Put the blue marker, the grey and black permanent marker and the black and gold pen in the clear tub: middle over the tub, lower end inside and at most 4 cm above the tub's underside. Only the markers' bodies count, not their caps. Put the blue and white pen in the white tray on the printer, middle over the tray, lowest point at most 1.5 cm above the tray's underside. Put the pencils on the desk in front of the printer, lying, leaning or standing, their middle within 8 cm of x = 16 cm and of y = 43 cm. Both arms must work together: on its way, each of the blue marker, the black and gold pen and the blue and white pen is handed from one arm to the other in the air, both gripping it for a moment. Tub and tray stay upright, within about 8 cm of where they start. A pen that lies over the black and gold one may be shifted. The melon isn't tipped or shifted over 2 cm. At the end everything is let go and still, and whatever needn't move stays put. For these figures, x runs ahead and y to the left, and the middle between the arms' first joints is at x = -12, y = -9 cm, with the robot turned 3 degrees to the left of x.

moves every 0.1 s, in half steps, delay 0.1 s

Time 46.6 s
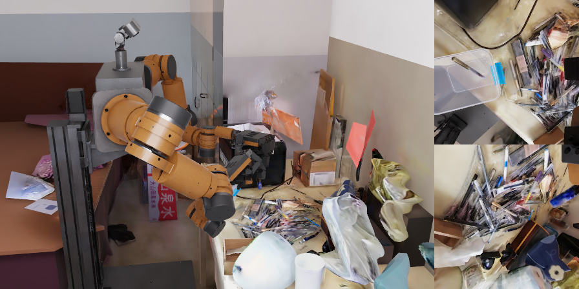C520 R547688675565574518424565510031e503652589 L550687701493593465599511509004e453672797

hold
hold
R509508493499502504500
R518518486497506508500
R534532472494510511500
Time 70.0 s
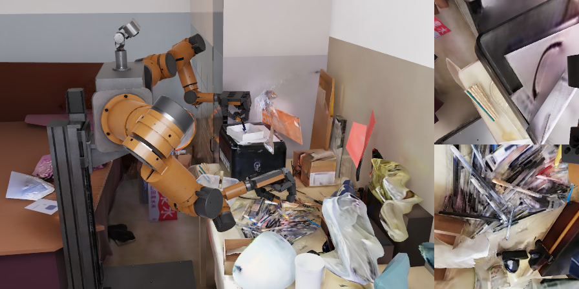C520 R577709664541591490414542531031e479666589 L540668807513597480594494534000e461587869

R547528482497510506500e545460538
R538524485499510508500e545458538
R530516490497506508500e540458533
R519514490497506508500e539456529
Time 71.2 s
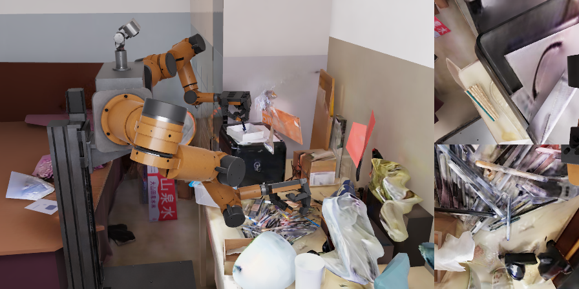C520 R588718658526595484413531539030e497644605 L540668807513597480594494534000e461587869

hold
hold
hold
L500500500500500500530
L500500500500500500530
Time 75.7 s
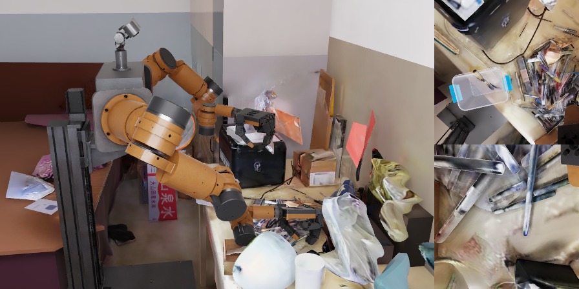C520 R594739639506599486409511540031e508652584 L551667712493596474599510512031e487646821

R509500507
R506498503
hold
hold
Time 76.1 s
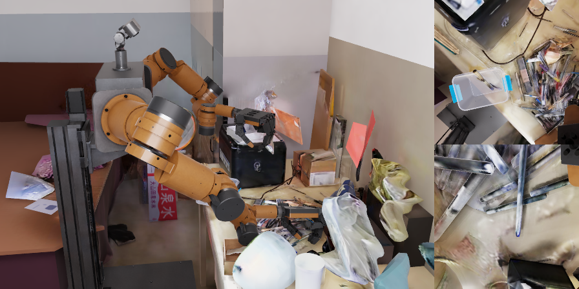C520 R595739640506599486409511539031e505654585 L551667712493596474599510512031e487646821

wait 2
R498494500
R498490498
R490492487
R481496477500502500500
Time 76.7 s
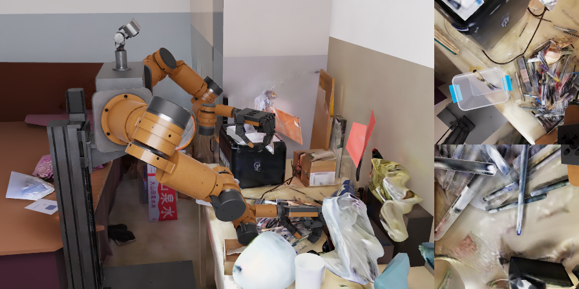C520 R594738639507599486409512539031e508652584 L551667712493596474599510512031e487646821

R481500475500504500500
R481504477500506500500
R489510489
R496514497
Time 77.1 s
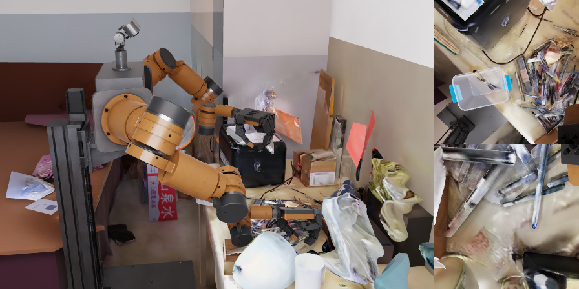C520 R591738635506599485410512542031e512650580 L551667712493596474599510512031e487646821

R498506500e491512493
Re497506492
R504502503
R507500505500498500500
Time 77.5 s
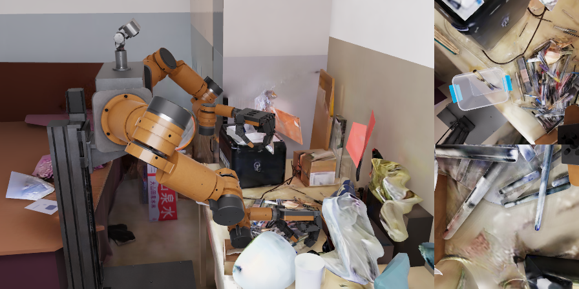C520 R591739635506599485410512542031e510652580 L551667712493596474599510512031e487646821

R507500507
R511500509500498500500
R511500511
R513500510500498500500
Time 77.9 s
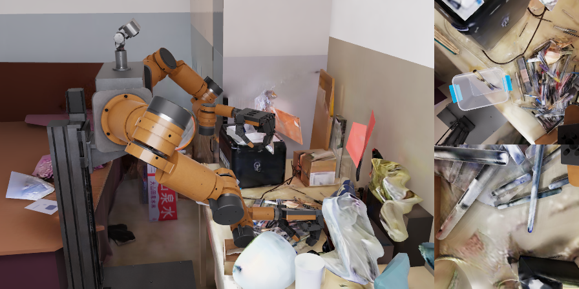C520 R593739636506599486409512540031e509653581 L551667712493596474599510512031e487646821

R509500509
R507500507
R503500504
hold
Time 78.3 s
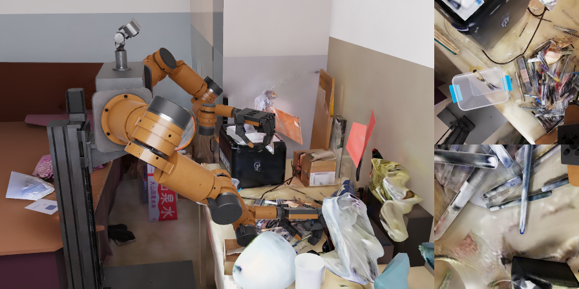C520 R595739638506599486409512540031e506654583 L551667712493596474599510512031e487646821

hold
hold
R500494500
R500488500
R491490489498500500500
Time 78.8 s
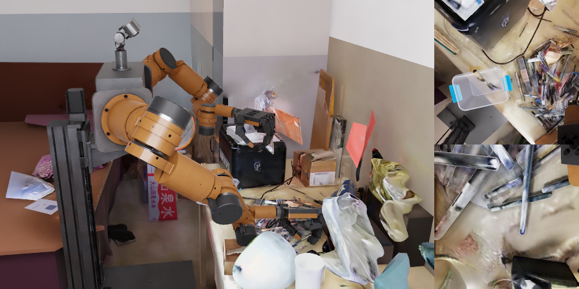C520 R595738638507599485409512539031e507653582 L551667712493596474599510512031e487646821

R481496477496502499500
R477500475496504501500
R477504477496504501500
R488508486
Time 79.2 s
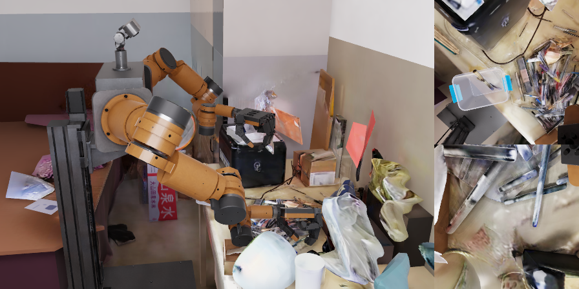C520 R591737634507598482409513540031e512651579 L551667712493596474599510512031e487646821

R496514497
R500508500e484514500
hold
R504502503
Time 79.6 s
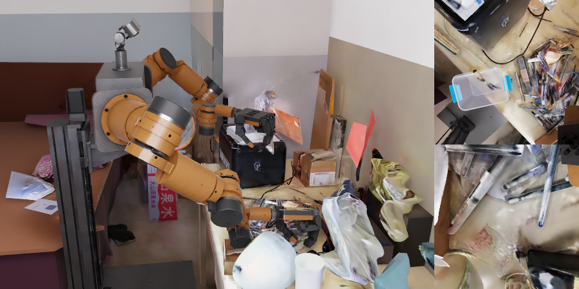C520 R590739633506598482410513541030e511652578 L551667712493596474599510512031e487646821

R507502507
R511500509
R515500512500498500500
R514500514
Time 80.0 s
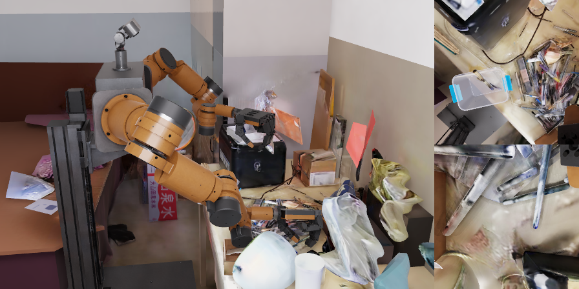C520 R592739634506598482410513541030e509653580 L551667712493596474599510512031e487646821

R515500512500496500500
R511500511
R511500508e474514511
R505500505
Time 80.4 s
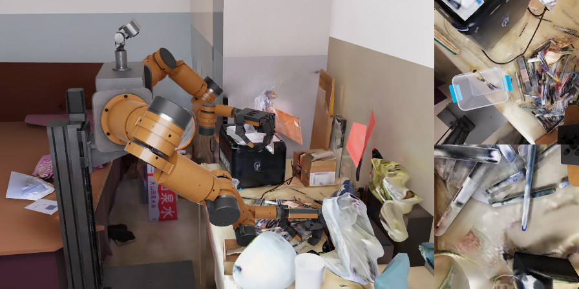C520 R595739637506598482409513539031e506654582 L551667712493596474599510512031e487646821

hold
hold
hold
R492498503502500498500
R485496506504498497500
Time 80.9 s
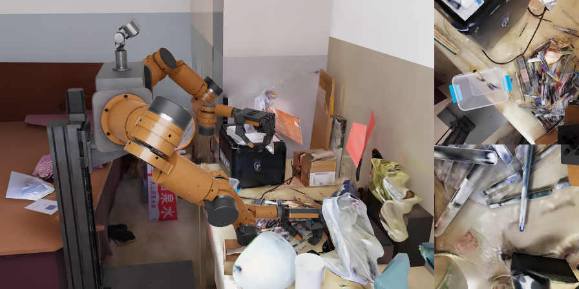C520 R595739637507598482409513539031e504656583 L551667712493596474599510512031e487646821

R485502504506498499500
R490506503506500499500
R494506501
R498506500
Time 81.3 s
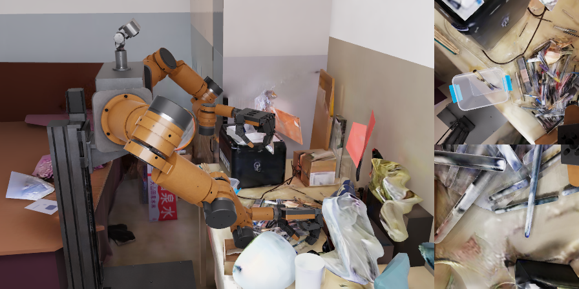C520 R592739638509599487409513539031e504656581 L551667712493596474599510512031e487646821

R505504495
R507502491
R510500487
R512500485
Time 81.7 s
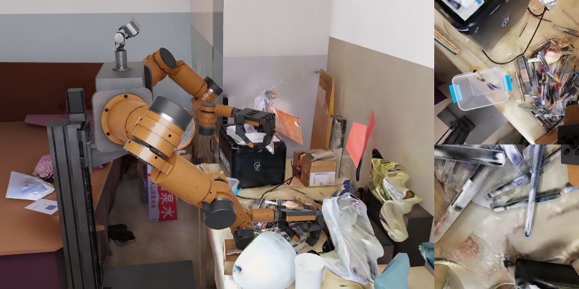C520 R593740637509599487409513539030e503657581 L551667712493596474599510512031e487646821

R514500486
R514500486
R509500489
R507500491500502500500
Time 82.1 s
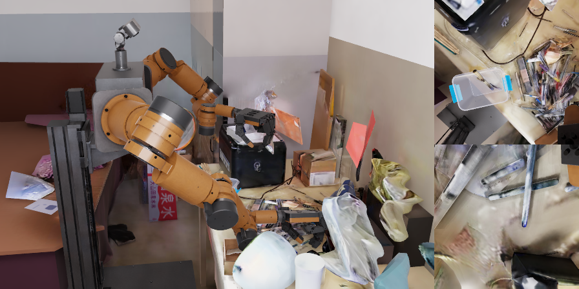C520 R596740634509599487409513539030e505656579 L551667712493596474599510512031e487646821

R505500495
hold
hold
hold
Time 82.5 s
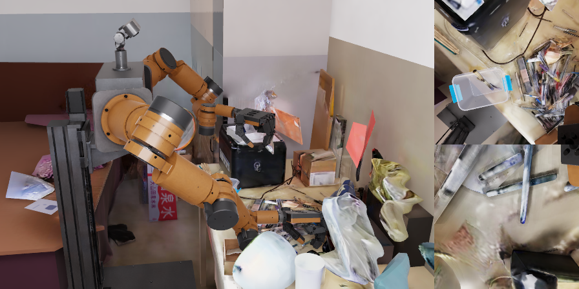C520 R597740633509599487409513540030e505657579 L551667712493596474599510512031e487646821

R496500503501498496495
R489500505501498490495
R492502501499498494493
R496504503498498500495
R502502500500500500495
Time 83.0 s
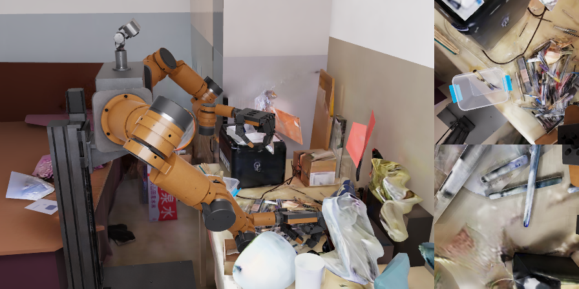C520 R595740634513598487409517539019e501659580 L551667712493596474599510512031e487646821

R500502502500500498494
hold
R500500502
hold
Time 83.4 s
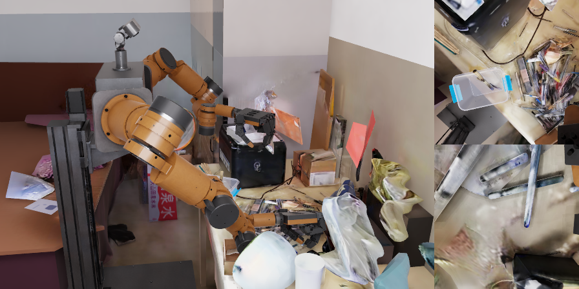C520 R595741634513598487410517539013e500659581 L551667712493596474599510512031e487646821

hold
hold
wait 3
R500502500500500500495
R500502500500500500495
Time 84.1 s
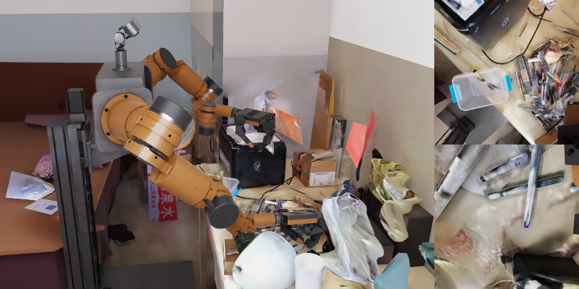C520 R596741634513598487410517539009e500659581 L551667712493596474599510512031e487646821

hold
hold
R500502500
hold
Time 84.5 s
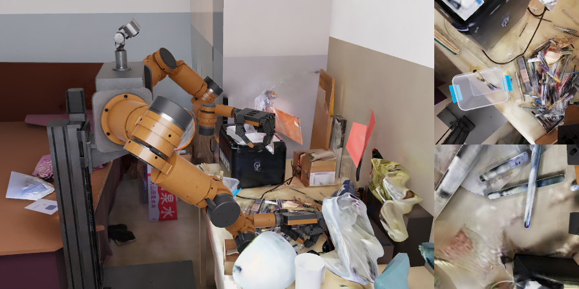C520 R596741634513598487410517539006e500659582 L551667712493596474599510512031e487646821

hold
hold
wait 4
R498500498
R497500496500500502500
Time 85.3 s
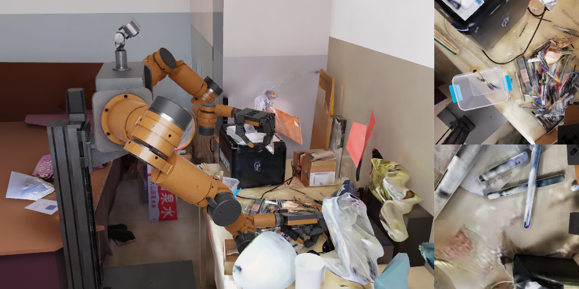C520 R595741634513598487409517539006e501659581 L551667712493596474599510512031e487646821

R494500487497502504500
R492500481
R492502481499504504500
R491502479497504506500e541478483
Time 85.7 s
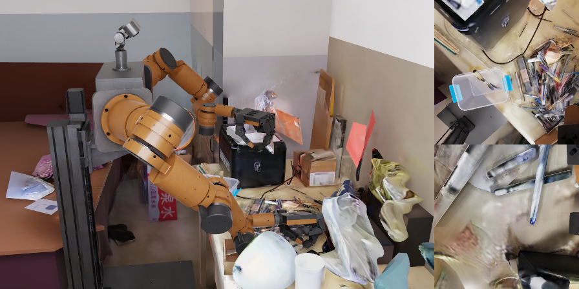C520 R594741632512598485409517539006e502659578 L551667712493596474599510512031e487646821

R490500481497504504500e539480483
R490498481496502503500
R490500483496502503500
R492500483497502504500
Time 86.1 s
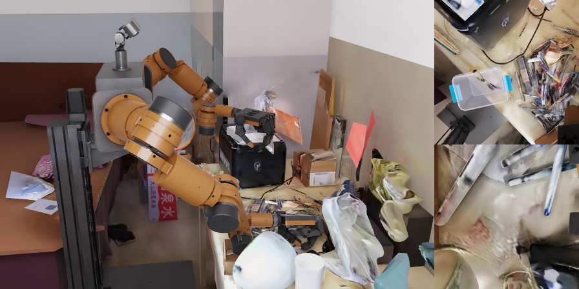C520 R591741627508598482410515540006e510655573 L551667712493596474599510512031e487646821

R492500485
R496500487498502502500
R497500494
hold
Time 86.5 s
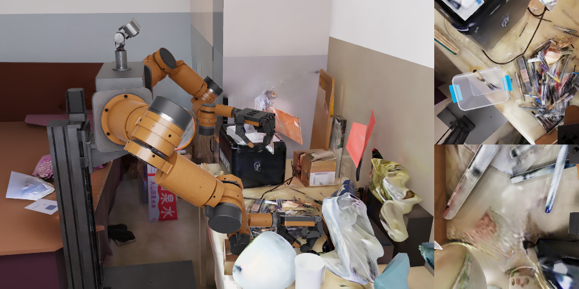C520 R590741624506598480410514541006e513653571 L551667712493596474599510512031e487646821

hold
hold
R495492505506502503540
R489484511513504508540
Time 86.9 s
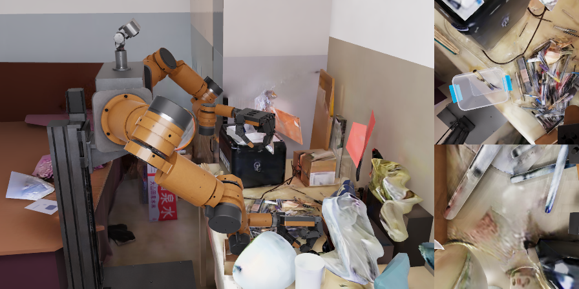C520 R589741624506598481410514542018e513653571 L551667712493596474599510512031e487646821

R500500500500500500536
R500500500500500500523
R492502503504500503507
R503506494
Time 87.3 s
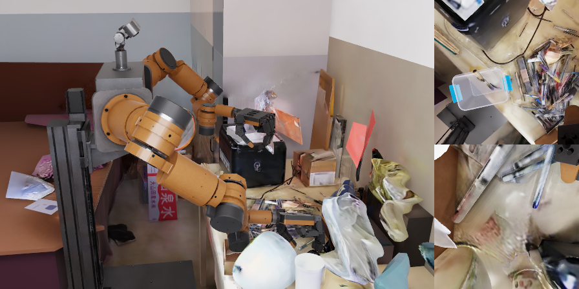C520 R588739626503599485410510543069e515652569 L551667712493596474599510512031e487646821

R505506495
R505508495
R501502496
R500500500
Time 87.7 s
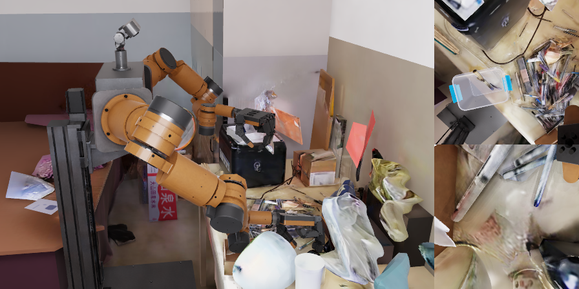C520 R589739625504599485410510543068e515652569 L551667712493596474599510512031e487646821

hold
hold
hold
R498492502506500503500
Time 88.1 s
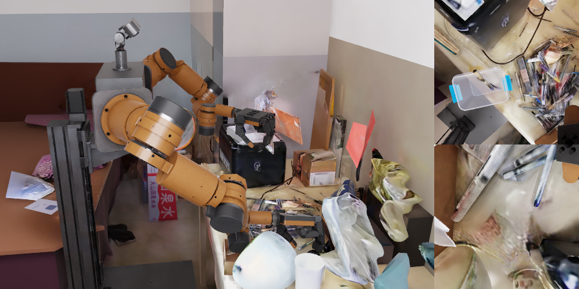C520 R588739625504599485410510543068e516651568 L551667712493596474599510512031e487646821

R497484504509502505500
R502486514513504508500
R503490527517504512500
R512494534512504514500
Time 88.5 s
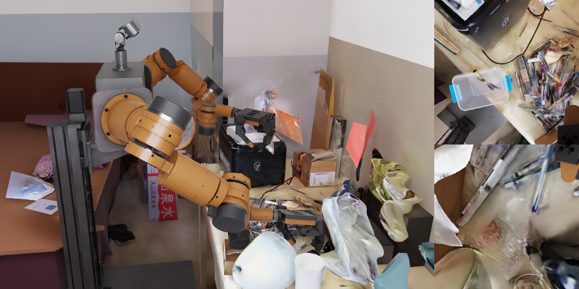C520 R588737628498600493411501545069e518649567 L551667712493596474599510512031e487646821

R521496539508504513500
R523496539505504509500
R526500536501502504500
R517502520
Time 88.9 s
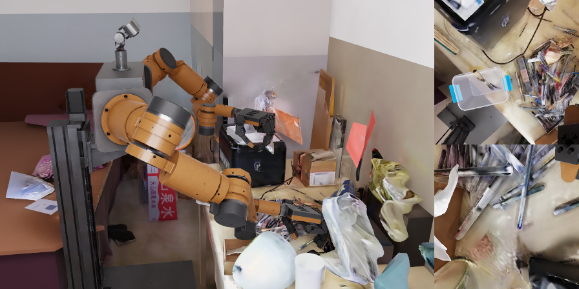C520 R592737635489599499412491547069e518647572 L551667712493596474599510512031e487646821

R511502508
R503504504
R495502505e488512502
R491500509e488512500
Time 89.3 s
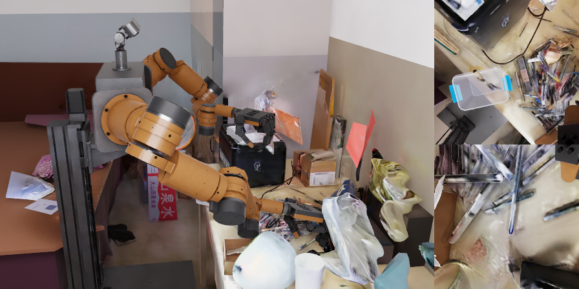C520 R594737638489599499412491547069e516648575 L551667712493596474599510512031e487646821

R487502510
R486500512
R486500512
R487500510
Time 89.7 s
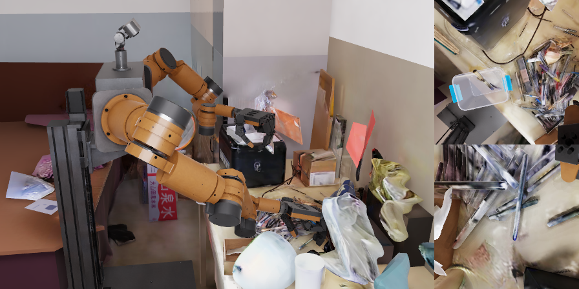C520 R592737640489599499412491547069e514650576 L551667712493596474599510512031e487646821

R489500511
R491500509
R491500507
R496500503
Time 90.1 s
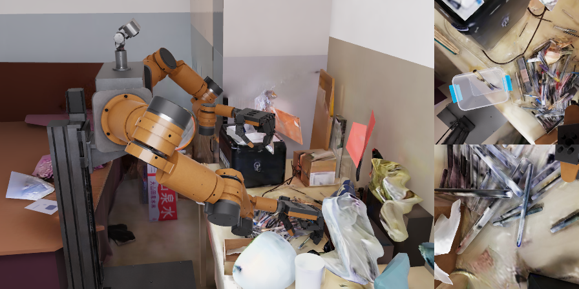C520 R589737642489599499412491547069e513650577 L551667712493596474599510512031e487646821

hold
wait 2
R504494488498500498493
R507486475497500496493
R510496467493500491487
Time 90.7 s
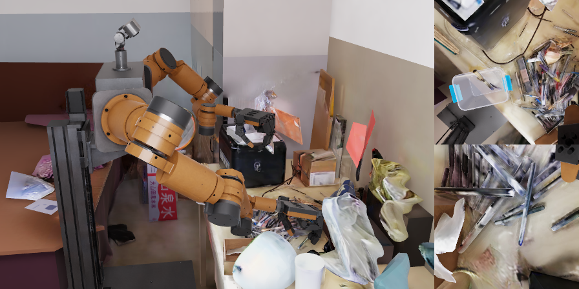C520 R589736641490599498412492547061e513650577 L551667712493596474599510512031e487646821

R509508465492500485493
R506514469490500483487
R506516472488498480487
R502514482490498485496
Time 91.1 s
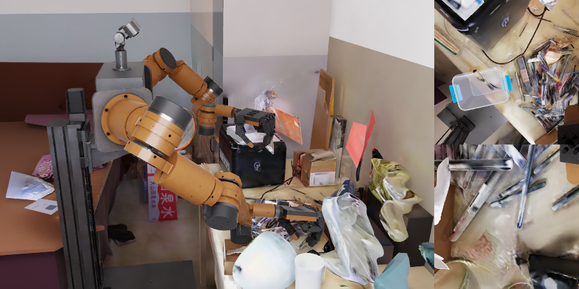C520 R592737633502600491412506547037e511653576 L551667712493596474599510512031e487646821

R501512490493500491492
R500506498
hold
hold
